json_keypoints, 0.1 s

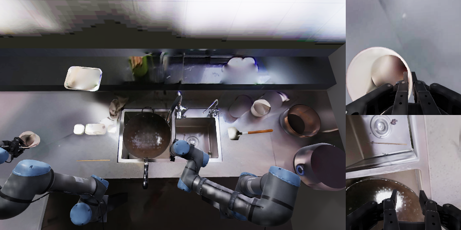R 348 -60 140, 8 13 -99, -98 21 -5, 40. L 394 901 100, 15 -21 -97, -99 0 -15, 7. Camera 169 -23 1413, 32 -4 -95, -2 -100 3
{"right": {"points": [338.6, -75.7, 258.6, 377.8, -66.8, 141.6, 318.8, -54.1, 138.4]}, "left": {"points": [375.5, 926.8, 216.0, 380.1, 901.2, 98.1, 407.1, 901.3, 102.3]}}

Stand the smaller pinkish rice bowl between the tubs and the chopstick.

{"right": {"points": [339.0, -75.2, 260.6, 378.0, -66.0, 143.6, 319.8, -53.4, 140.4]}, "left": {"points": [374.3, 915.3, 216.1, 382.5, 889.8, 98.7, 402.4, 889.8, 101.8]}}
